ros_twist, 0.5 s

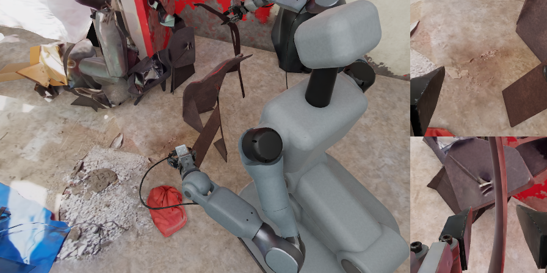R 780 -261 475, 53 57 -63, 84 -41 35, 38. L 295 337 377, 79 -20 -58, -24 -97 1, 78. Camera -229 570 1460, 41 -29 -86, -58 -81 0

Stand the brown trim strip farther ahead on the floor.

right_twist: {linear: {x: -0.031, y: -0.031, z: 0.034}, angular: {x: 0.02, y: 0.01, z: 0.00}}
right_gripper: {position: 0.071}
left_twist: {linear: {x: 0.033, y: -0.168, z: 0.099}, angular: {x: -0.35, y: -0.37, z: -0.45}}
left_gripper: {position: 0.071}
